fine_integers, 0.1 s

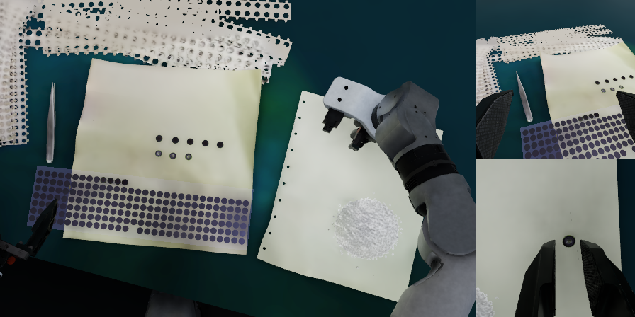R 341 -193 22, 7 15 -99, 87 -50 -2, 18. L 229 278 157, 87 -38 -31, -38 -92 6, 82. Camera 149 -1 864, 17 0 -98, 0 -100 0
34079,-19320,2156,-26263,-15193,-2061,1832,22862,27751,15699,23072,-4050,16500,8220

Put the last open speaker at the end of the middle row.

34345,-19532,2044,-26350,-15129,-2178,1858,22866,27751,15718,23070,-4056,16509,8220
